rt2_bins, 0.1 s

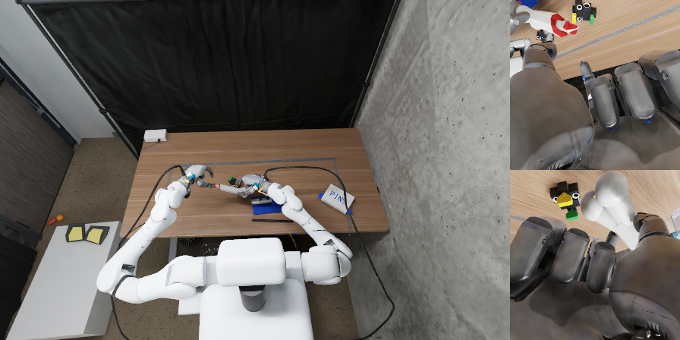R 480 69 160, -10 52 -85, -99 -15 2, 25, tips -61 -146 231, -59 -182 233, -30 -144 134, -9 -147 131, 10 -154 122. L 466 187 295, 5 -33 -94, 99 16 -1, 36, tips -62 146 224, -63 194 226, -30 153 127, -9 155 123, 10 161 115. Camera -190 -2 1392, 54 -2 -84, -5 -100 -1

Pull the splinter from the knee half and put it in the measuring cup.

0 128 128 128 128 128 128 255 128 128 128 128 128 128 128 128 128 128 128 128 128 128 128 128 128 128 128 128 128 159 128 128 128 128 128 128 128 128 128 128 128 128 128 128 128
